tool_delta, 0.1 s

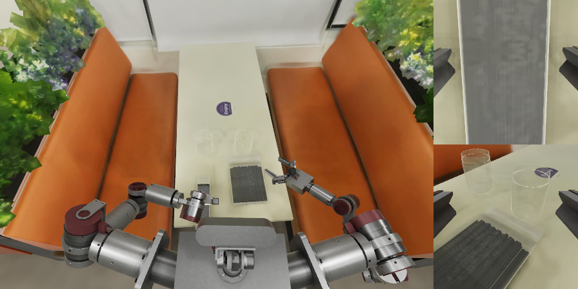R 253 1044 554, -62 33 71, 75 0 66, 82. L -76 1236 434, 0 97 26, 100 0 0, 82. Camera 1257, 0 84 54, 100 1 0

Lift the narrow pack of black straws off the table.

L501500502500500500500
